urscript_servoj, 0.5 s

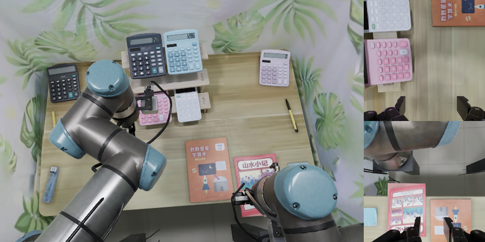R joints 96 -131 126 -84 -92 7, 190 -159 250, -1 -3 -100, 2 100 -3, 38. L joints 54 -94 114 -109 -89 -125, 434 158 183, -1 3 -100, -100 2 1, 79. Camera 192 27 922, 31 -3 -95, -9 -100 0
servoj([1.6773, -2.2887, 2.1994, -1.4630, -1.6008, 0.1305]) # right
rq_move(146) # right
servoj([0.9375, -1.6356, 1.9834, -1.9011, -1.5525, -2.1859]) # left
rq_move(26) # left

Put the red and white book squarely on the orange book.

servoj([2.1147, -1.8164, 2.2901, -1.4861, -1.9070, 0.6285]) # right
rq_move(147) # right
servoj([0.9320, -1.6367, 1.9877, -1.9061, -1.5520, -2.1909]) # left
rq_move(25) # left
